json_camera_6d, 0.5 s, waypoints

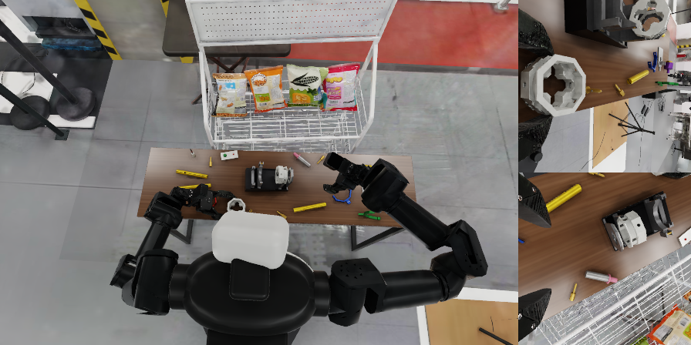R 266 11 1209, -29 -1 96, 45 -88 13, 80. L -99 152 1331, 86 26 44, -8 92 -37, 72. Camera 1327, -1 -35 -94
{"right": {"position": [0.266, 0.011, 1.209], "rotation": [-0.844, -0.470, -0.260, 0.452, -0.883, 0.127], "gripper": 0.080}, "left": {"position": [-0.099, 0.152, 1.331], "rotation": [0.498, -0.287, -0.818, -0.084, 0.923, -0.375], "gripper": 0.072}}

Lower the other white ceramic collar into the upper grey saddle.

{"right": {"position": [0.266, 0.011, 1.209], "rotation": [-0.844, -0.470, -0.260, 0.452, -0.883, 0.127], "gripper": 0.080}, "left": {"position": [-0.079, 0.109, 1.268], "rotation": [0.357, -0.744, -0.565, 0.342, 0.667, -0.662], "gripper": 0.030}}
